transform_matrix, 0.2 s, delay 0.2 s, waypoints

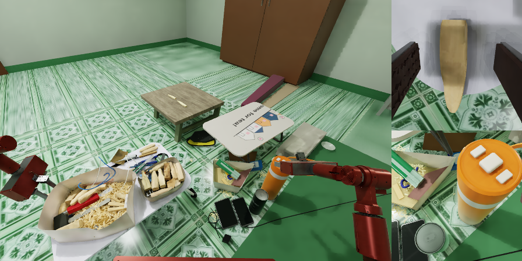R 593 -404 151, 71 1 -71, 2 -100 1, 94. L 510 647 32, 7 -19 -98, -98 -19 -4, 52. Base. Camera 106 -1 737, 77 1 -64, 1 -100 1
right matrix: 0.708 0.021 0.706 0.593 0.019 -1.000 0.011 -0.404 0.706 0.005 -0.708 0.151; gripper: 0.094
left matrix: 0.180 -0.981 0.074 0.510 -0.963 -0.191 -0.189 0.647 0.200 -0.037 -0.979 0.032; gripper: 0.052
base: 0.000 0.000 0.000

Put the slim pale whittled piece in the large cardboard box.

right matrix: 0.705 0.018 0.709 0.594 0.015 -1.000 0.010 -0.404 0.710 0.003 -0.705 0.151
left matrix: 0.195 -0.978 0.075 0.510 -0.959 -0.206 -0.194 0.649 0.205 -0.034 -0.978 0.028; gripper: 0.051
base: 0.000 0.000 0.001
